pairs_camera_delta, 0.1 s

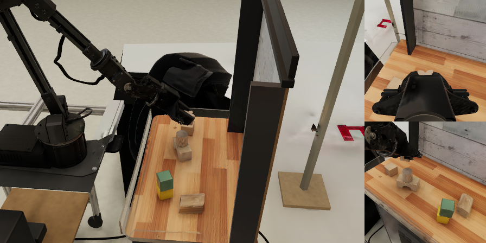R 8 -13 847, 75 40 53, 24 58 -78, 24. Camera 613, 1 -79 -61

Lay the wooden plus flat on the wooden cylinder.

position x=-10 y=+7 z=-5 rotation rx=+2.1 ry=+5.9 rz=-5.4 grip=-14
